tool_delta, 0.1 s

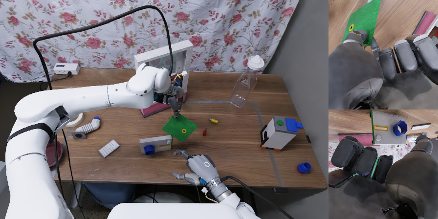R 66 818 321, -67 69 29, -7 33 -94, 65, tips -47 -130 235, -44 -209 236, -13 -144 135, 8 -147 132, 29 -154 129. L 65 718 493, -6 91 -40, 10 41 91, 8, tips -54 157 221, -55 171 221, -25 147 126, -5 153 128, 13 161 121. Camera 968, 1 81 59, 100 -2 0

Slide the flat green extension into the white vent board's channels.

R487502507497513485503t500500500i500500500 L500500500500500500492t500500500i500500500
